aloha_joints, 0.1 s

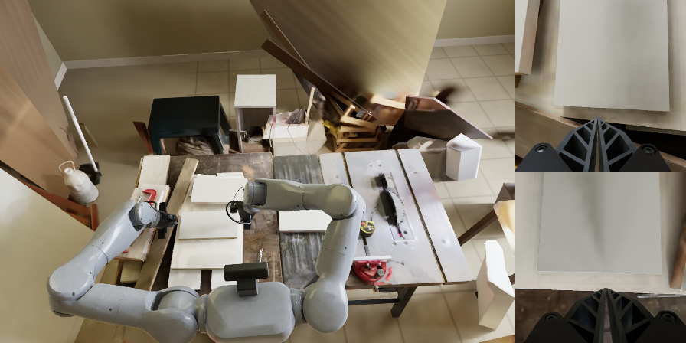R joints 23 -67 -36 -98 76 37 26, 408 28 78, 9 30 -95, 100 -1 10, 0. L joints -55 -19 75 -104 -32 4 -45, 414 307 80, 30 -32 -90, -95 1 -32, 0. Camera -184 -30 1271, 57 -2 -82, -6 -100 -2
[-0.968, -0.333, 1.304, -1.819, -0.563, 0.078, -0.777, 0.00, 0.408, -1.174, -0.632, -1.710, 1.330, 0.648, 0.446, 0.00]

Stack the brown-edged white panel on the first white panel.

[-0.922, -0.348, 1.296, -1.822, -0.567, 0.077, -0.738, 0.00, 0.380, -1.191, -0.633, -1.693, 1.332, 0.642, 0.426, 0.00]
